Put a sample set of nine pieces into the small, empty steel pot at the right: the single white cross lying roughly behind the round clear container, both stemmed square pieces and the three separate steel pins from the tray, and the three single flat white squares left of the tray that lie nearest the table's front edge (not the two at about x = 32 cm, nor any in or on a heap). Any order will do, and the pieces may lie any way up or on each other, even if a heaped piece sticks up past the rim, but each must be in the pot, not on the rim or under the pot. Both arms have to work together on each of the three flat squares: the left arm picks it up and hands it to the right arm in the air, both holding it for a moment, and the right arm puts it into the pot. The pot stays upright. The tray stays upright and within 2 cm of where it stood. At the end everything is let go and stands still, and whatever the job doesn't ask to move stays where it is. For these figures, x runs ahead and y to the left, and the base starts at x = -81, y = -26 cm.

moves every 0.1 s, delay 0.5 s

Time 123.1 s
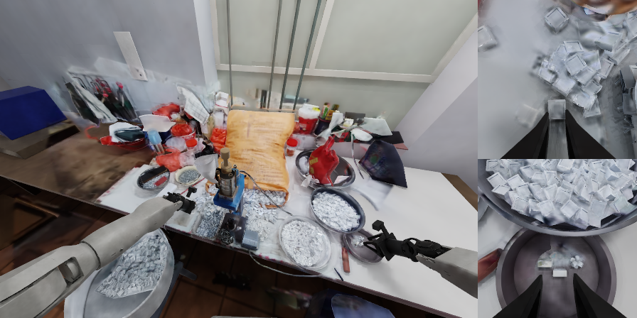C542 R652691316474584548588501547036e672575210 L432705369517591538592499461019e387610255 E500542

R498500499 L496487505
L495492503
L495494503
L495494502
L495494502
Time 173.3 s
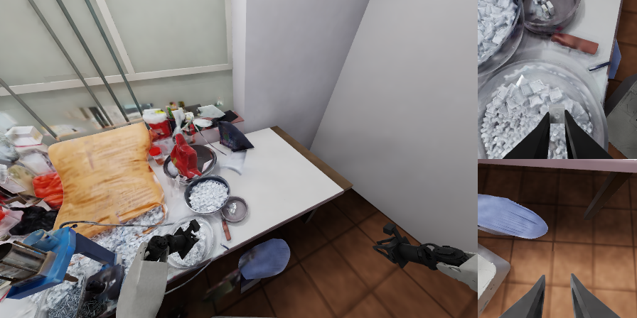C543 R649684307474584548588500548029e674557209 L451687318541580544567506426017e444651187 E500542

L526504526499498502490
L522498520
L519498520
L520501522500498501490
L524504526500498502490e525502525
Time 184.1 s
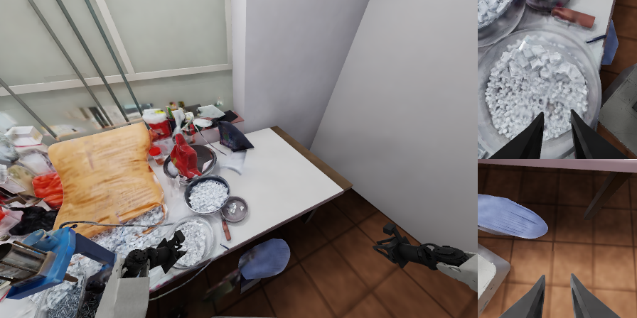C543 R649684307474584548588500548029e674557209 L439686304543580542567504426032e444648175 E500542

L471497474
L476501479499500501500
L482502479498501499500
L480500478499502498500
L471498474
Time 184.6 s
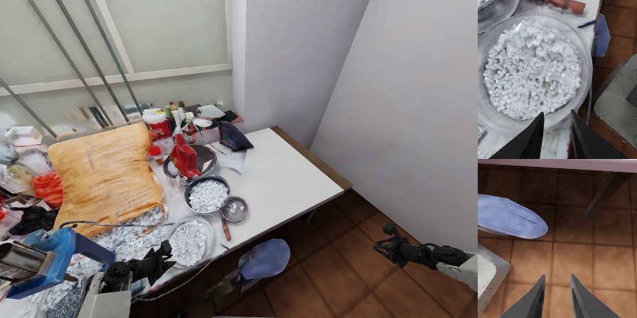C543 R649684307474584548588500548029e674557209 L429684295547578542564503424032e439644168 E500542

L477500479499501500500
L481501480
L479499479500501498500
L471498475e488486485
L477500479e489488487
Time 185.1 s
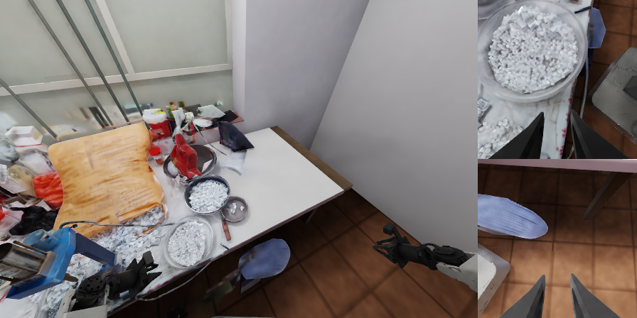C543 R649684307474584548588500548029e674557209 L416684284547578541564502423032e435640163 E500542

L479501479498499500500
L476499479499497500500
L471499476499496500500
L478501480498497500500
L481502480498496500500
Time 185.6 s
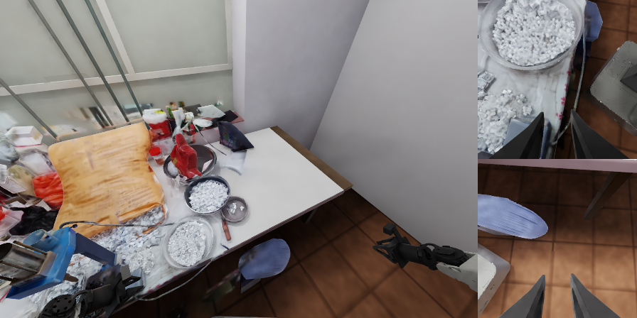C543 R649684307474584548588500548029e674557209 L404684274548578540564500423032e432636157 E500542

L477500480499495501500
L470498476499493501500
L478501480498494501500
L481502481498494500500
L477501480498493501500e507500498
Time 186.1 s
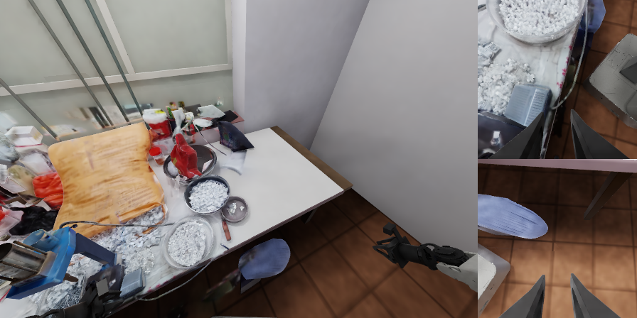C543 R649684307474584548588500548029e674557209 L394684265546579541567499426032e429632153 E500542

L470500476498492501500e508501499
L478500482499494501500
L482501484499494500500
L478501482499493501500
L470500477498491501500
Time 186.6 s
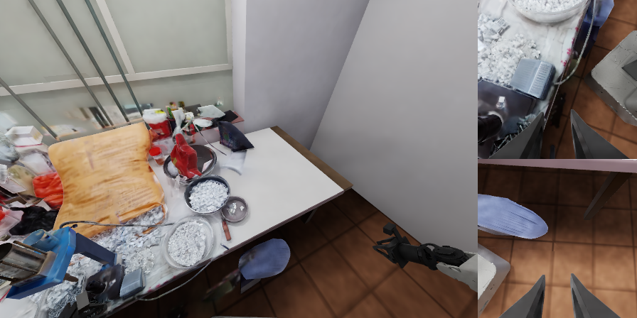C543 R649684307474584548588500548029e674557209 L381684257541580544574499433032e430630150 E500542

L477500481498493501500
L478501486498494500500e500502504
L471500488499493501500e496504508
L464501489499491502500
L475501492499494501500
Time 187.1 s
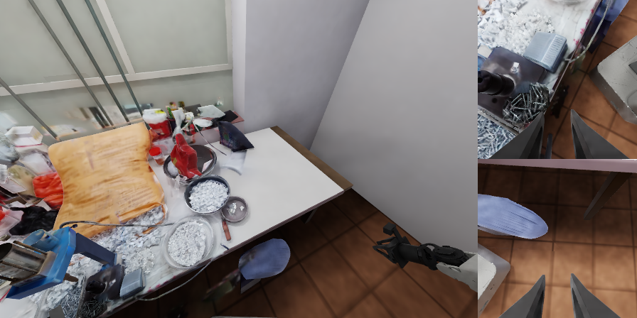C543 R649684307474584548588500548030e674557209 L368684248533582547582500443032e431631150 E500542

L476501503498496500500
L471501514499496501500
L464500521499496502500
L475499516
L481500520
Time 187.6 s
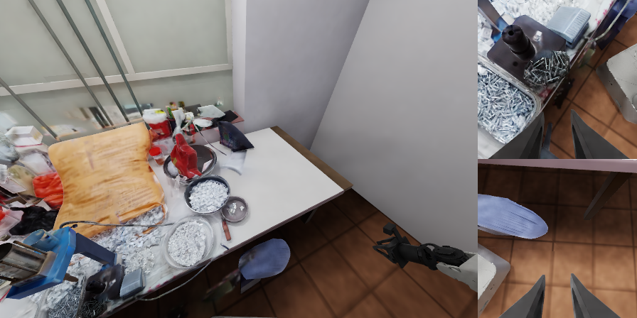C543 R649684307474584548588500548030e674557209 L355685241527583548588499453032e428631152 E500542

L481502526
L479505531
L483498526
L482496526501499500500
L482501528
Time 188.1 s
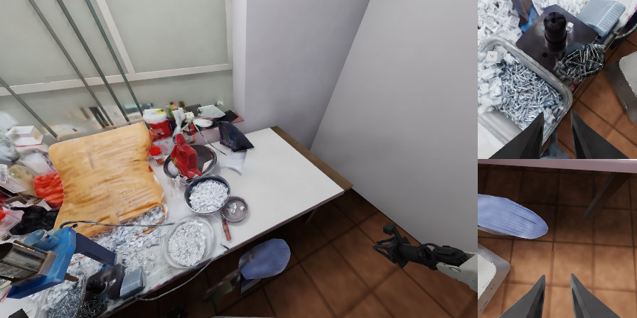C543 R649684307474584548588500548030e674557209 L343686248523584549590500457032e419632160 E500542

L479505532e474496525
L486500526e479495518
L485496523
L485499521499500501500
L486503520
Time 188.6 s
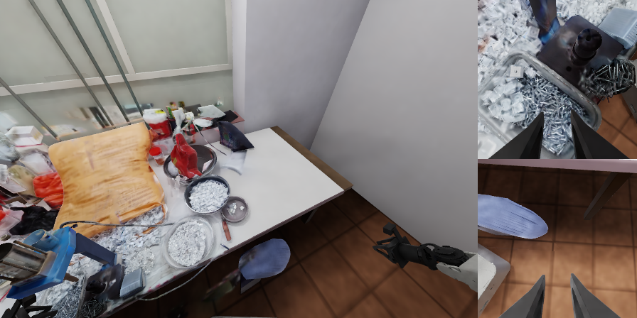C543 R649684307474584548588500548030e674557209 L335689260524584549591498459032e411633169 E500542

L490501520
L490498516
L493499509
L497501507499500501500
L500504506498500502500
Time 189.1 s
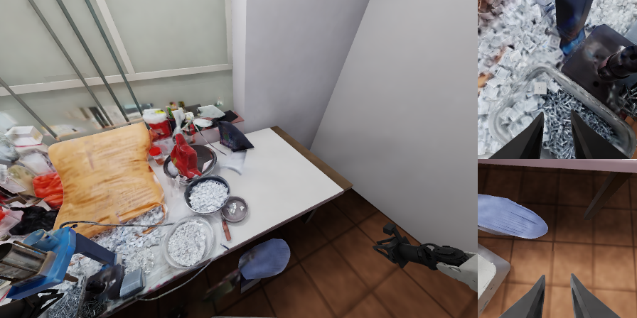C543 R649684307474584548588500548030e674557209 L330691272524585547591498458032e403632178 E500542

L500505506
L500503506498500501500
L499503506
L499503507498500502500
L498501505
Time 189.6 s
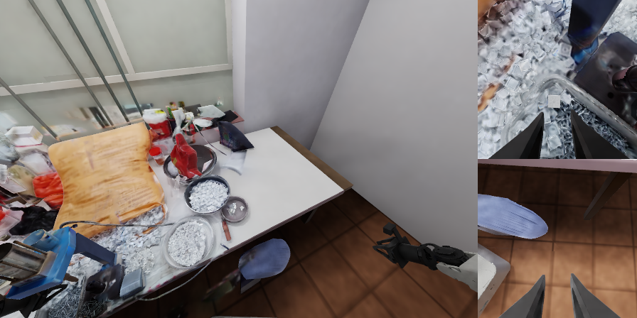C543 R649684307474584548588500548030e674557209 L328692277523585547591499458032e400632184 E500542

L499499502
L499497500
L499498500
L499498500
L499498500
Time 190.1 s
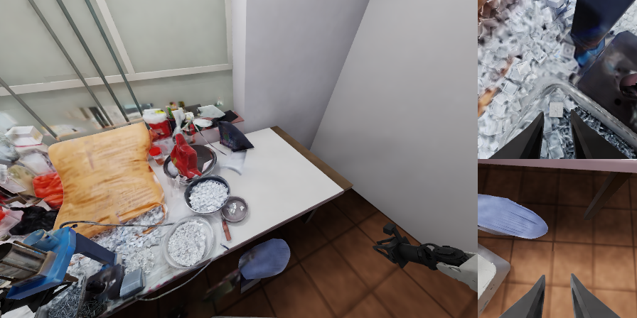C543 R649684307474584548588500548030e674557209 L328695279521587545591499458032e400633185 E500542

hold
L500500500501502500500
L499503499501504500500
L499504499501505499500
L500504499500505499500
L500503501
L500502501
L501502501
L501503501
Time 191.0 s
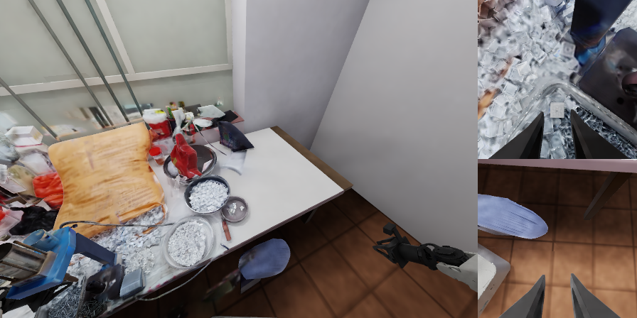C543 R649684307474584548588500548030e674557209 L328696279522587544589500455032e399632186 E500542

L501504501
L501504501
L501503501
L501504501
L501504500
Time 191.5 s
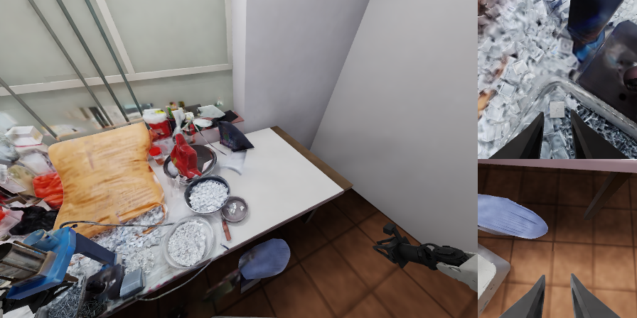C543 R649684307474584548588500548030e674557209 L328697279524587543588499452032e398632187 E500542

L501504500
L501502500
L501501501
hold
hold
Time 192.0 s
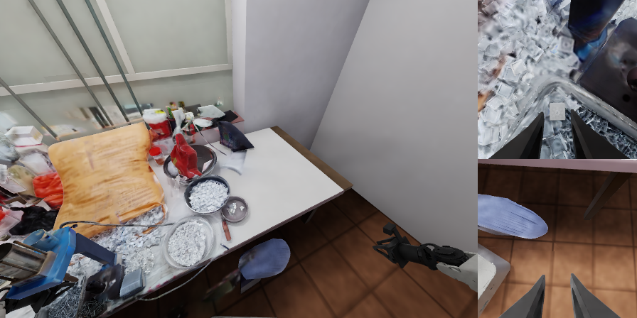C543 R649684307474584548588500548030e674557209 L328699279524587543588499453032e398632188 E500542

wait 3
L501499500500500500468
L501499500501500500468
L500499500500500500481
L500499500500500500484
L500499500500500500484
L500499500500500500484
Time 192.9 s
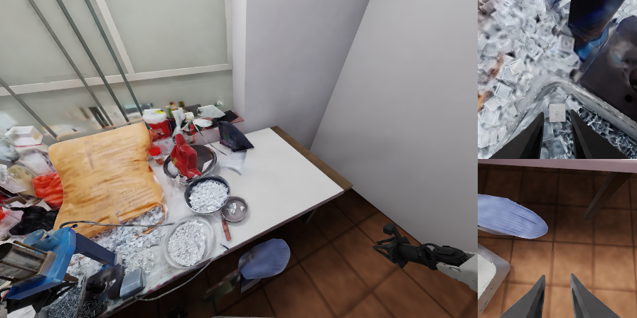C543 R649684307474584548588500548030e674557209 L328700279524587544588499452019e398632188 E500542

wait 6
L500489500500496500490
L500478499500493500490
L498474496503495499490
L496478490504498497490
L497490491502499498490
L500499495
L502502499
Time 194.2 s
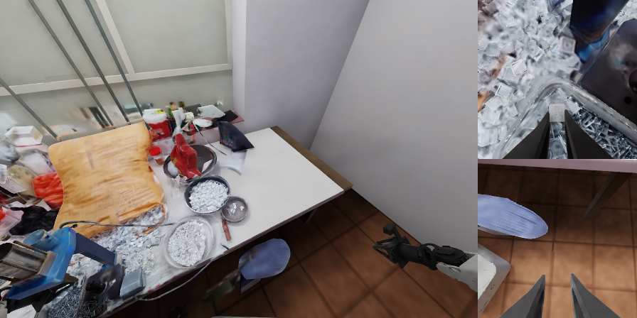C543 R649684307474584548588500548030e674557209 L328696280522587545590500456017e399632187 E500542

L502501500
hold
hold
hold
L507498490
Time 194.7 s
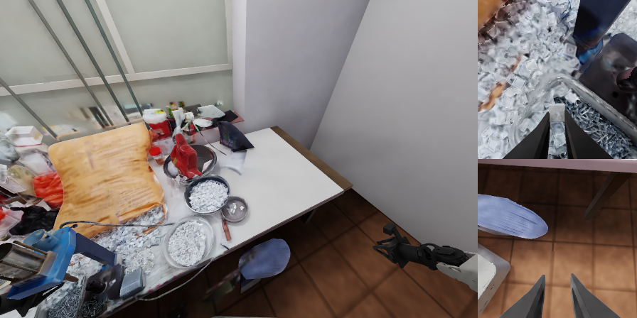C543 R649684307474584548588500548030e674557209 L326690277523585548591499459017e400632184 E500542

L513497480
L518497470
L519498464
L520498465500499499490
L520496466
L520496466
L521496465
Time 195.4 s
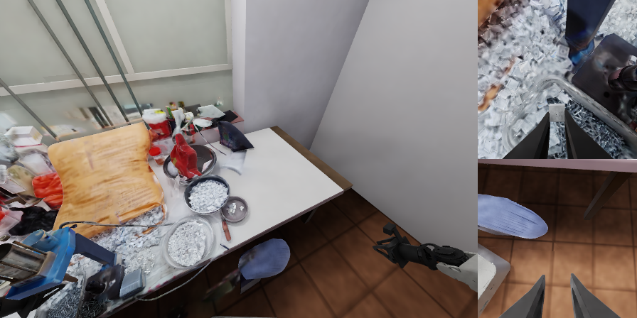C543 R649684307474584548588500548030e674557209 L330689273523584549591500458017e403632179 E500542

L514497476
L516497477500501499490
L519495475
L523491472501502500490
L516498476
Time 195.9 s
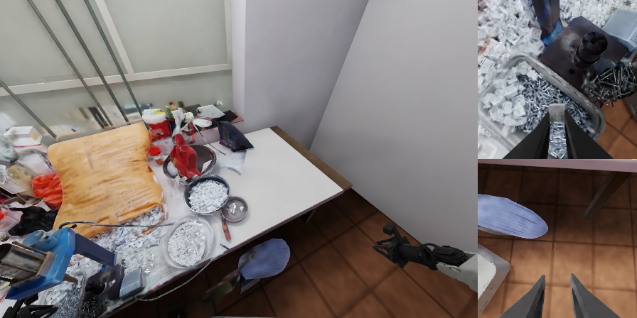C543 R649684307474584548588500548030e674557209 L339687256523584549591500459017e413632165 E500542

L522499485500502499490
L530496491502504499490
L537493493502507499490e527501488
L537497499501507498490e523503494
L535500509501507498490
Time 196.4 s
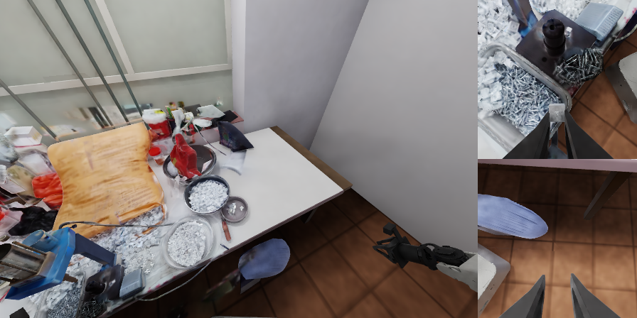C543 R649684307474584548588500548030e674557209 L347686244524584549590499457017e422631155 E500542

L534498517502508499490
L521496513502506500490
L518497513501505500490
L523499517501507499490
L530499522502509498490
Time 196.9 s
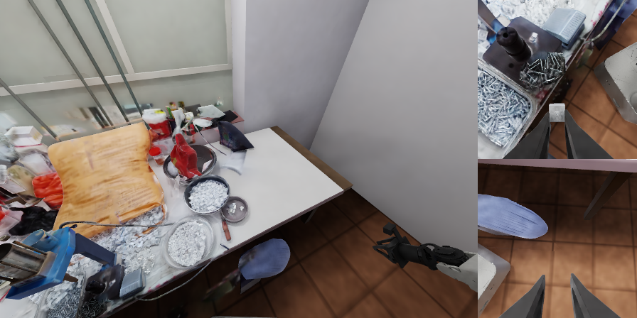C543 R649684307474584548588500548030e674557209 L363685243531582548586498449017e431631150 E500542

L520497517502506499490
L517496516501505500490
L523497519501506499490
L530498523502508499490
L520498516502506499490
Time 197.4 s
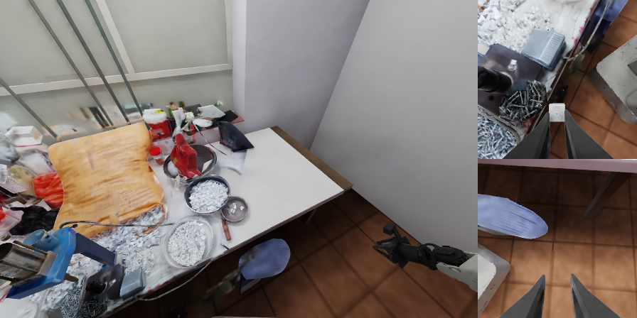C543 R649684307474584548588500548030e674557209 L376685251538580546578498438017e433632151 E500542

L516496516501505500490e493498502
L521498519501505500490e492498502
L528498523501507500490
L518497516501505500490
L515497517501503500490
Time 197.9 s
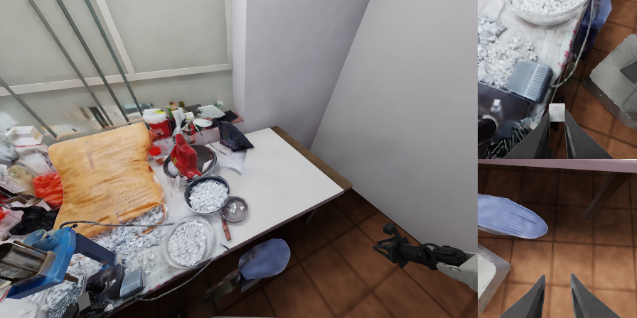C543 R649684307474584548588500548030e674557209 L389685260545578544571498430017e434634153 E500542

L519498521500502501490
L526498526501503501490
L520496520501503500490e495501506
L516497519e495501505
L517499520500499502490
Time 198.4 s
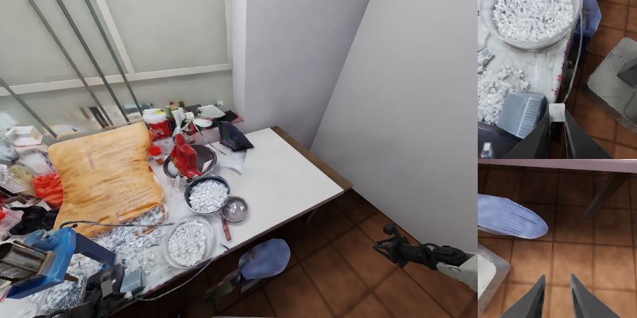C543 R649684307474584548588500548030e674557209 L398685268549577541565499424017e433635155 E500542

L523499525
L519497519
L517498519500500501490
L519499522500498502490
L526500526
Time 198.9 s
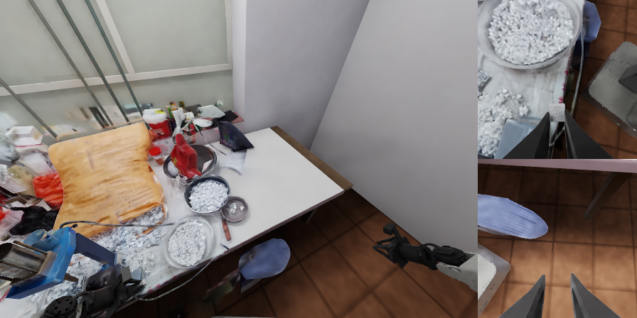C543 R649684307474584548588500548030e674557209 L409686277548578540564500423017e433638159 E500542

L520497520
L516498519500499502490
L518499521500498503490
L527499526
L520497520e501504511
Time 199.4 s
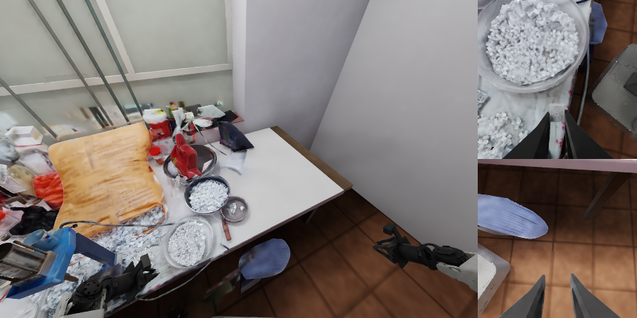C543 R649684307474584548588500548030e674557209 L421686288547578541564501423017e435641164 E500542

L515498520501498501490e500504512
L517500521500498502490
L524500525499499502490
L518497520
L514498520501499502490
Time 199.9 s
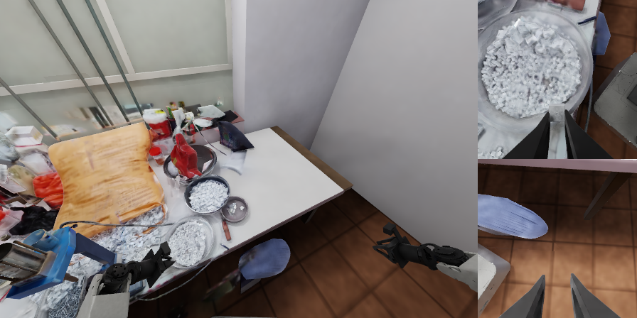C543 R649684307474584548588500548030e674557209 L433687298546578542565503424017e439645170 E500542

L517501521500498502490
L527502525499498501490
L520498519
L515498520501499501490
L517501521500498502490
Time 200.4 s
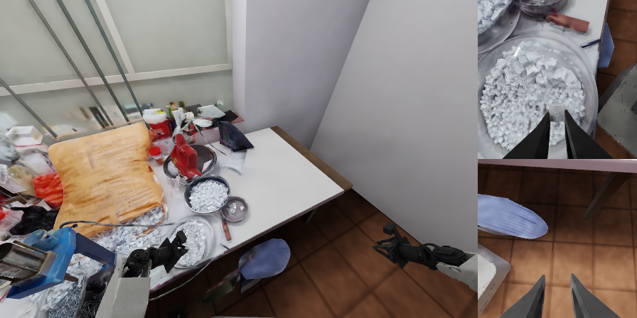C543 R649684307474584548588500548030e674557209 L441686307542580543566506425017e441648177 E500542

L525503525
L520498520
L516498520501498501490
L517501522500497502490
L526503525
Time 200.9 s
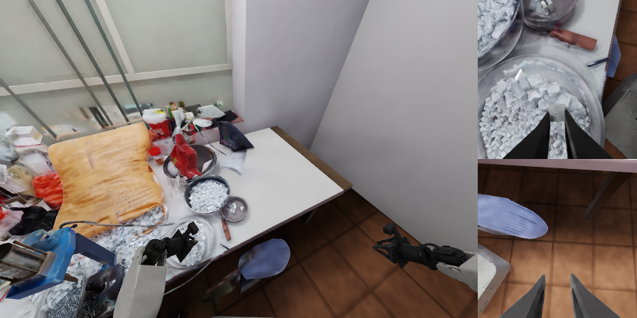C543 R649684307474584548588500548030e674557209 L451688316539581543568507427017e445651184 E500542

L522498519500500500490
L516498520
L518501522500498502490
L523504526499498502490
L521498519
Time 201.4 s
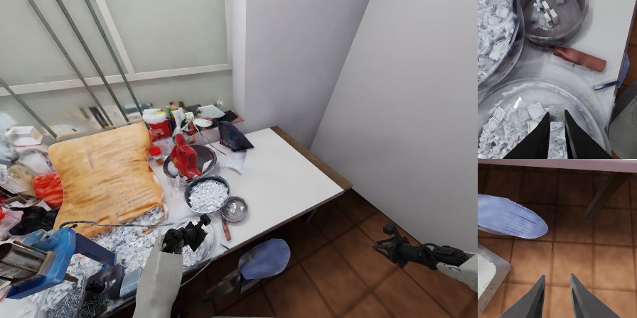C543 R649684307474584548588500548030e674557209 L464689326538581544569507428017e450653193 E500542

L519497520500499500490e521501519
L518501522500498502490e523500520
L527503526500497501490
L523498519
L519498518
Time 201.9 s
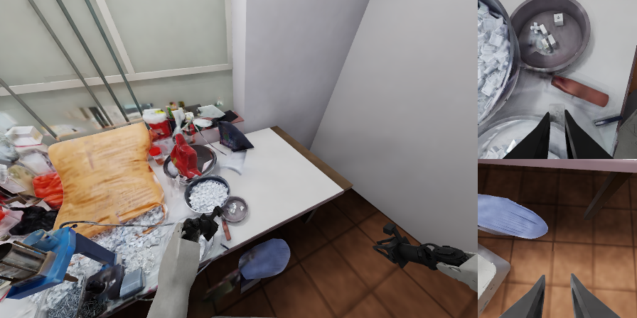C543 R649684307474584548588500548030e674557209 L475689336536582545569509428017e457655203 E500542

L519502521499499501490
L523504525499498502490
L521498520
L520498516500499500490
L514503515
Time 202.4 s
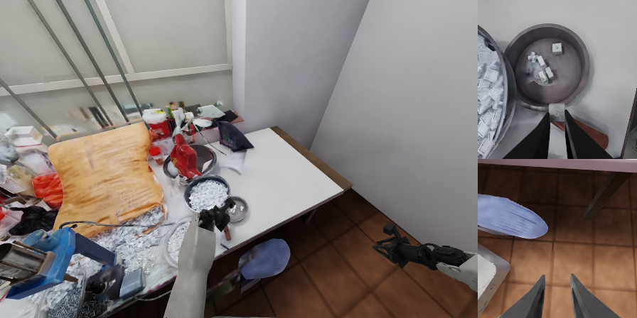C543 R649684307474584548588500548030e674557209 L485689345534582547570511430017e466655212 E500542

L513506515
L512503513
L511500511500499501490
L507500507
L504504504
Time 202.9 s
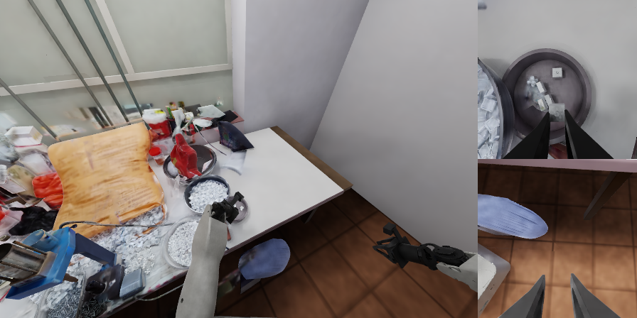C543 R649684307474584548588500548030e674557209 L494691354531583547572512431017e472654220 E500542

L502507503
L502508502e496499503
L502507502e495499503
L503506503
L499507503
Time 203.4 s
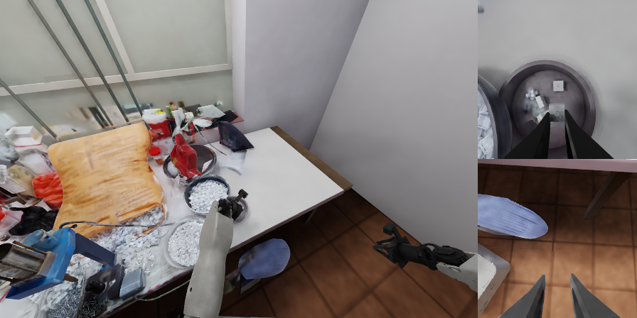C543 R649684307474584548588500548030e674557209 L498692358529583547572513432017e475653224 E500542

L499504502
hold
L498499501
L498499500
L498500500
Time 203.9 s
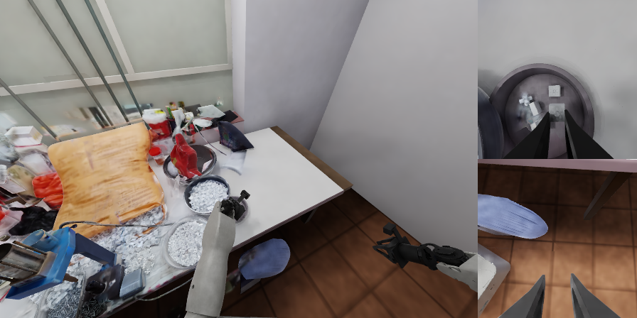C543 R649684307474584548588500548030e674557209 L500696359529583547572513432017e475653225 E500542

hold
L498503501
L498505502
L499504501
L500504501499500501490
L500505502
L499504502
L500505500e492500501
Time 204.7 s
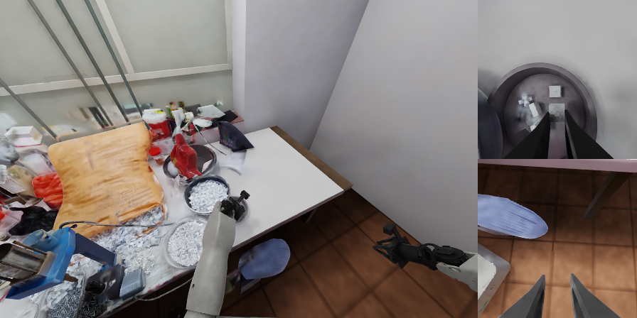C543 R649684307474584548588500548030e674557209 L500697360529583547572513432017e475653226 E500542

L500506500e492500500
L498505499
L498505499
L498506500
L499505499
